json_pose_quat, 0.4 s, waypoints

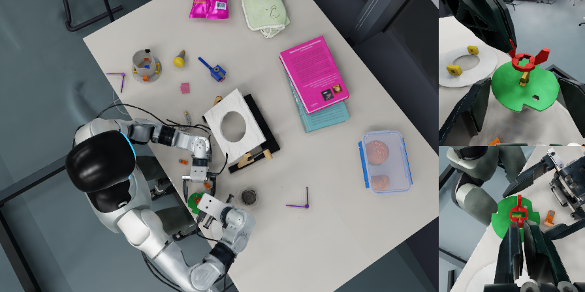R 169 -155 85, -36 62 -70, 87 49 -2, 3. L 162 -130 43, -54 -81 -25, -83 55 1, 71. Camera 157 -260 1229, 12 20 -97, 85 -53 0
{"right": {"position": [0.169, -0.155, 0.085], "rotation": [0.338, -0.469, -0.793, -0.190], "gripper": 0.003}, "left": {"position": [0.162, -0.130, 0.043], "rotation": [0.541, 0.375, -0.695, 0.288], "gripper": 0.071}}

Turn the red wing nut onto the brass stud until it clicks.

{"right": {"position": [0.167, -0.156, 0.074], "rotation": [0.343, -0.470, -0.792, -0.187], "gripper": 0.000}, "left": {"rotation": [0.541, 0.376, -0.695, 0.287], "gripper": 0.059}}
